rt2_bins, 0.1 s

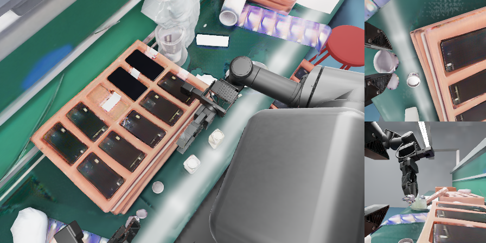R 249 -70 187, 10 99 0, 0 0 -100, 75. L 260 193 147, 11 -45 -88, -41 -83 37, 41. Camera 163 56 844, 18 -30 -94, -86 -52 0

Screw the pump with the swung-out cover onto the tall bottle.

0 128 128 128 128 128 128 81 128 114 131 113 112 115 188
